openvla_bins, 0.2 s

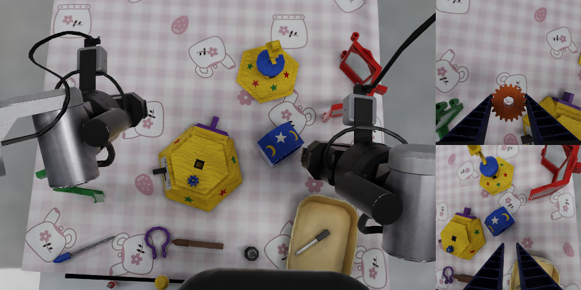R 171 12 825, -18 -24 96, 97 10 21, 21. L -170 -72 904, 9 -26 96, 99 -10 -12, 51. Camera 968, 0 -21 -98

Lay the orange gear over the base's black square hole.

124 131 127 132 114 117 53 136 132 105 125 142 128 26
